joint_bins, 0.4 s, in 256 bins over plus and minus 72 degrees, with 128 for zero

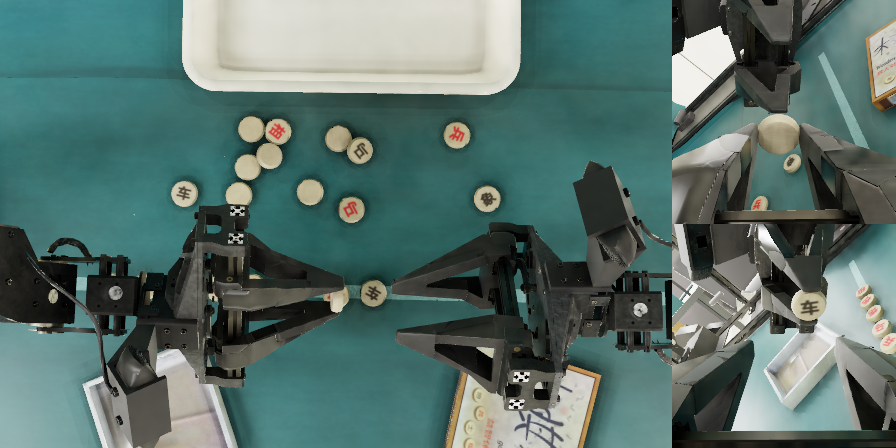R joints 9 14 61 7 -74 44, -34 -53 140, -2 100 -2, 71 0 -71, 44. L joints -6 15 54 -6 -64 46, -28 15 135, -1 -100 -9, -73 7 -69, 21. Camera -10 2 863, 5 1 -100, 2 -100 -1

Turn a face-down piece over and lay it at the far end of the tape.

127 130 123 127 131 128 188 128 131 127 128 122 129 44
